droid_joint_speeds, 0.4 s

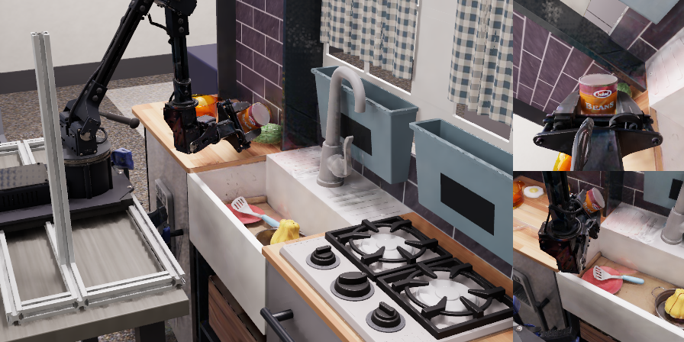R joints 7 34 54 -17 -88 -121, 332 84 212, 91 40 0, 22 -49 -84, 45. Camera -195 -1134 697, 37 83 -41, 91 -41 0

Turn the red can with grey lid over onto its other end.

[-0.15, 0.07, -0.17, 0.00, 0.07, -1.21, 1.00]
